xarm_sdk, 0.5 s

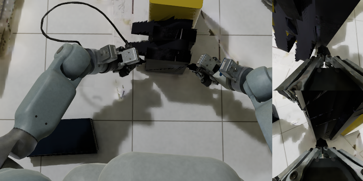R 413 -109 78, 29 63 -72, 91 -41 0, 0. L 417 33 79, 21 -66 -72, -95 -30 0, 0. Camera 99 36 1434, 16 1 -99, 7 -100 0
right.set_servo_cartesian([412.6, -109.1, 77.7, 179.7, -43.7, 66.1])
right.set_gripper_position(0)
left.set_servo_cartesian([417.4, 32.7, 79.1, -179.6, -43.9, -72.8])
left.set_gripper_position(0)

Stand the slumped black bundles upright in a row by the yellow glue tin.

right.set_servo_cartesian([439.7, -128.6, 76.7, 179.8, -45.0, 66.6])
left.set_servo_cartesian([413.6, 58.4, 81.4, -180.0, -45.1, -72.8])
